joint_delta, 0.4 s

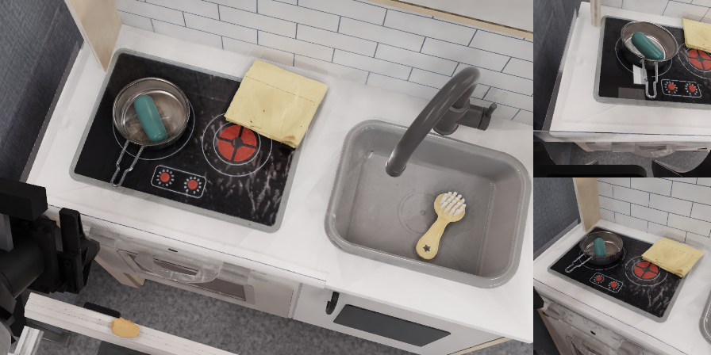R joints 51 77 23 -5 41 35, 219 124 19, 75 -11 -65, 0 -99 17, 60. Camera 97 -156 841, 31 9 -95, 27 -96 0

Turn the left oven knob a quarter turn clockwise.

done
